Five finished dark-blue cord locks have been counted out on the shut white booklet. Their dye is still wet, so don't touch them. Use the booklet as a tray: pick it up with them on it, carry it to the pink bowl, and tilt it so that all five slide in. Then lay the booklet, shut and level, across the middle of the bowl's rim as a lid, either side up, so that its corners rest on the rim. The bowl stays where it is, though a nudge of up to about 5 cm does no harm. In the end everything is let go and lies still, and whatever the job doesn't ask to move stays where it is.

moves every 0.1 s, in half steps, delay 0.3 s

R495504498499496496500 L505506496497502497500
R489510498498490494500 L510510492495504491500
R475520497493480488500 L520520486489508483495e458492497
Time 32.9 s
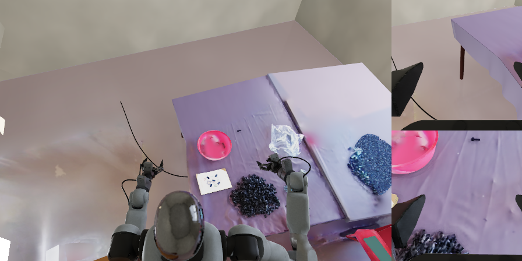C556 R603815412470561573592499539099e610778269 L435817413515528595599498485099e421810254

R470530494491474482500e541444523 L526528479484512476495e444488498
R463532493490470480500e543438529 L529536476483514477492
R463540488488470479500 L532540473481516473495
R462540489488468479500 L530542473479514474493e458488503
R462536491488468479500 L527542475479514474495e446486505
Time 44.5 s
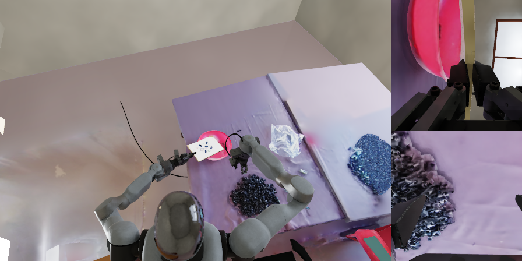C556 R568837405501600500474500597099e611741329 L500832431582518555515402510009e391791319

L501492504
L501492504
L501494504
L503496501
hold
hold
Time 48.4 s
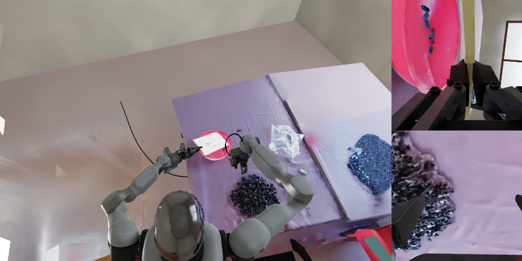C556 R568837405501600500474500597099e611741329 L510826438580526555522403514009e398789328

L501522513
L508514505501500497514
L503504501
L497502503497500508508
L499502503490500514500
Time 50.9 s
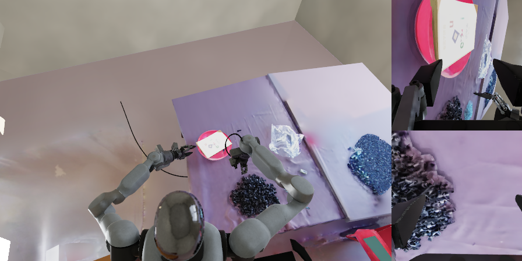C556 R568837405501600500474500597099e611741329 L496820430573545551537411526059e386784323

L497504499
hold
hold
hold
hold
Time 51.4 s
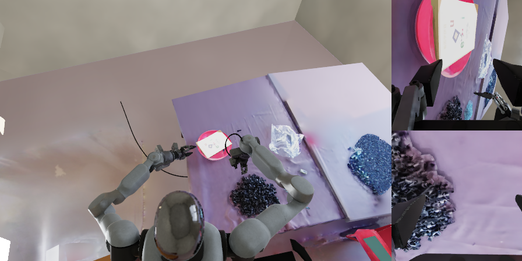C556 R568837405501600500474500597099e611741329 L496820430573545551537411526059e386784323

hold
hold
hold
hold
hold
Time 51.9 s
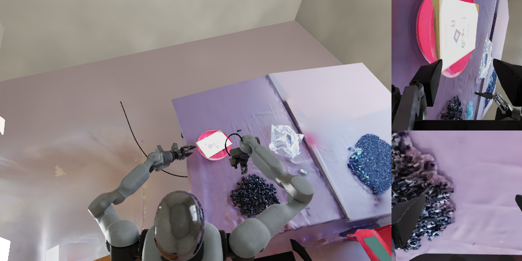C556 R568837405501600500474500597099e611741329 L496821430573545551537411526059e385784323

hold
hold
hold
hold
hold
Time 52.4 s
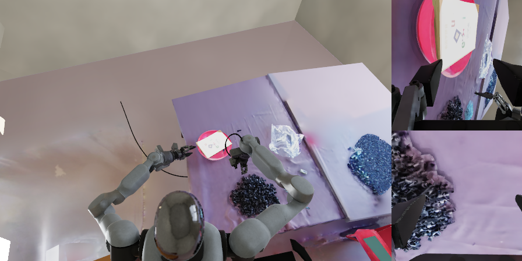C556 R568837405501600500474500597099e611741329 L496821430573545551537411526059e385784323

hold
hold
hold
hold
hold
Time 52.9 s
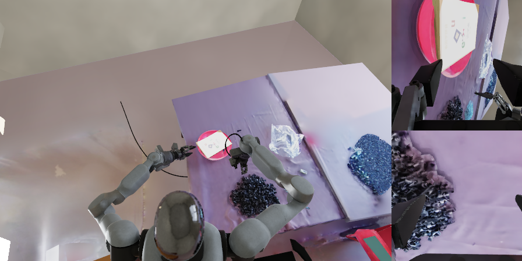C556 R568837405501600500474500597099e611741329 L496821430573545551537411526059e385784323

done
